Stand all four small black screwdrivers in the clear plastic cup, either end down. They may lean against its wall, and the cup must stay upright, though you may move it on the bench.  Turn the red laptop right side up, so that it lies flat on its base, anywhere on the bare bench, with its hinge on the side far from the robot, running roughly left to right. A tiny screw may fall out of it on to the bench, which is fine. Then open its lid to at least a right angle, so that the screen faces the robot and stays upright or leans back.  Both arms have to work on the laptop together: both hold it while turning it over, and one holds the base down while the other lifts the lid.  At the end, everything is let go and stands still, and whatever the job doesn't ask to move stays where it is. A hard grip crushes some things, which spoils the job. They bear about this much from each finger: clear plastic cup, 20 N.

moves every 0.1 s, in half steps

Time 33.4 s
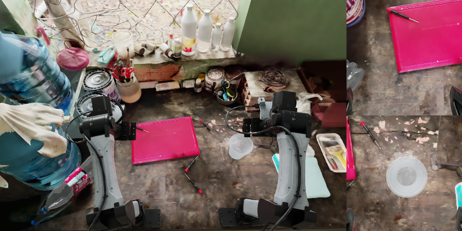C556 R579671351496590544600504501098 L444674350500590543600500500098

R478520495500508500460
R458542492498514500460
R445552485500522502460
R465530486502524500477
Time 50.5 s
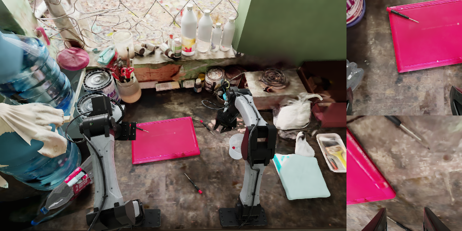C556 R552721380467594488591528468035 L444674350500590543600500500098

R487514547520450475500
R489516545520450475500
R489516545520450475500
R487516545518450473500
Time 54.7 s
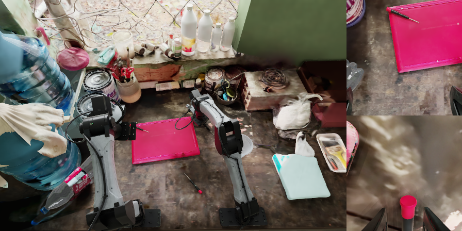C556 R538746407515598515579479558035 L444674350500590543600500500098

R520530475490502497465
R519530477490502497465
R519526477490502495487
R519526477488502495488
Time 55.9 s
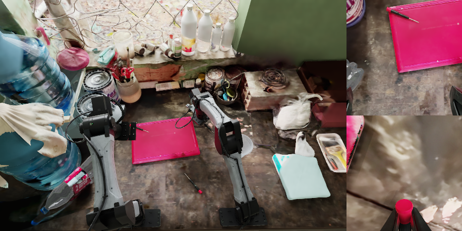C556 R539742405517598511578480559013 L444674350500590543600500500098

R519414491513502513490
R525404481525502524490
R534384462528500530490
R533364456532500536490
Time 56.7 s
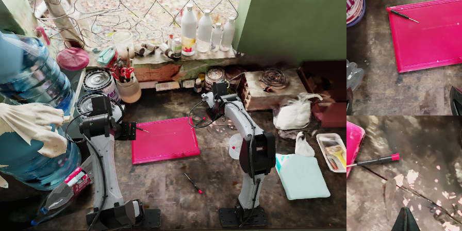C556 R550711398493590543585483551000 L444674350500590543600500500098

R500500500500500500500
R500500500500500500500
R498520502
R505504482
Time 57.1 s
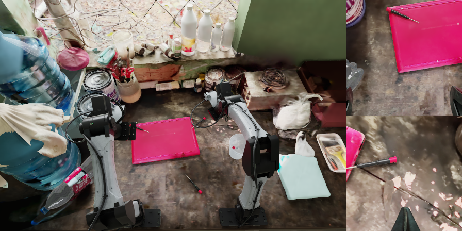C556 R550710399491589544585484551000 L444674350500590543600500500098

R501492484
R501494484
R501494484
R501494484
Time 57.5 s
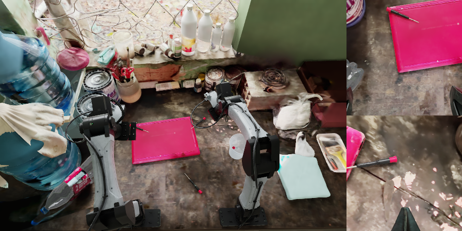C556 R550710399491589544585484551000 L444674350500590543600500500098

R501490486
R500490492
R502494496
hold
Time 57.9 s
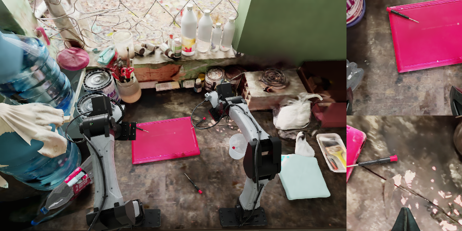C556 R550709397491589545585483551000 L444674350500590543600500500098

hold
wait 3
R496512504494514508536
R493520510487526513536
R489530515481538519522
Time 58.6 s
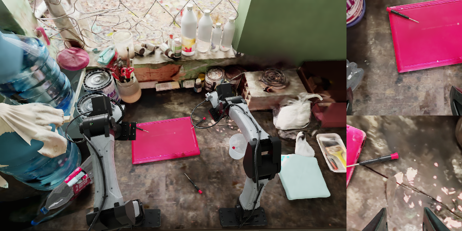C556 R551710397491590543588487545035 L444674350500590543600500500098

R485536523479544523500
R482538527478546525500
R480536525480548525500
R478532527480548527500
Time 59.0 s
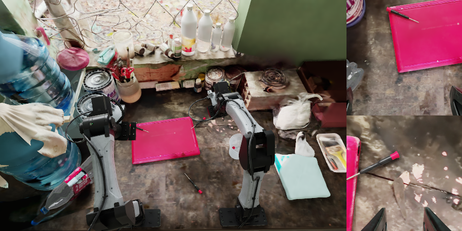C556 R550715399491593535597500525036 L444674350500590543600500500098

R476534525480548527500
R476536525480548527500
R476538525478548527500
R479538523478548527500
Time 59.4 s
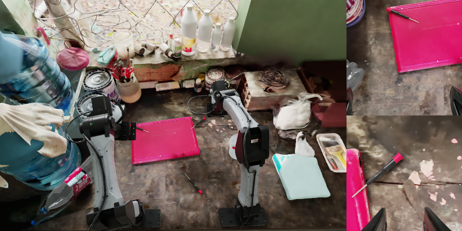C556 R547719402488595527599512502036 L444674350500590543600500500098

R478538525478548527500
R481538523478548527500
R482540525478550525500
R485540523476550525500
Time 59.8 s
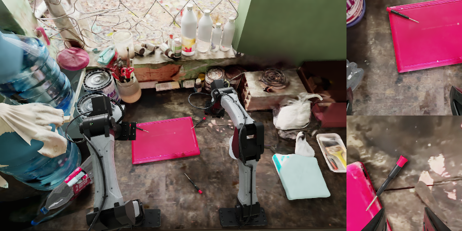C556 R545724405483596521595522478036 L444674350500590543600500500098

R483542523476550527500
R483540523476550527500
R483542521476548527500
R485532515483536519500
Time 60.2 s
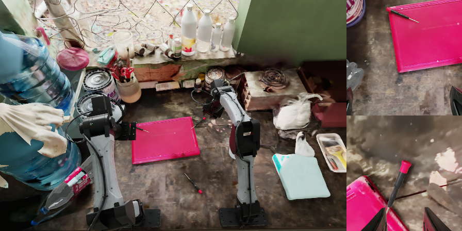C556 R544729408476596516584529454036 L444674350500590543600500500098

R485530513483532517500
R487528513483530517500
R489530517485530517500
R493530512487522511500
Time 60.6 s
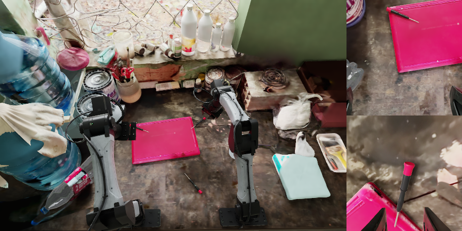C556 R542731409472595514575531441036 L444674350500590543600500500098

R491528510487522511500
R489526511487522511500
R489530513485524513500
R491534512485524513500
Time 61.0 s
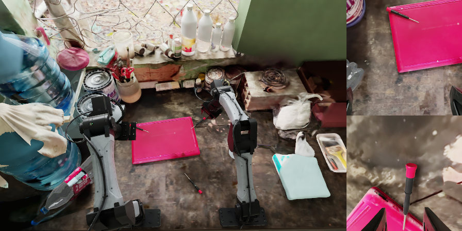C556 R541733410469594513567532433036 L444674350500590543600500500098

R494530508487518509500
R496522506490512507500
R496518506494506504500
R498518506496504504500
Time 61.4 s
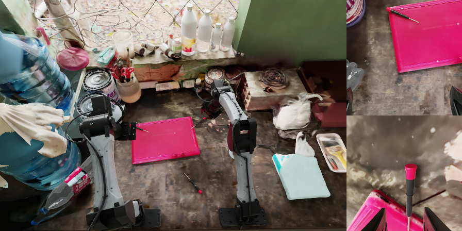C556 R541733410467594512562531428036 L444674350500590543600500500098

R498520504
R500520502494502502500
R500518502
R500512502
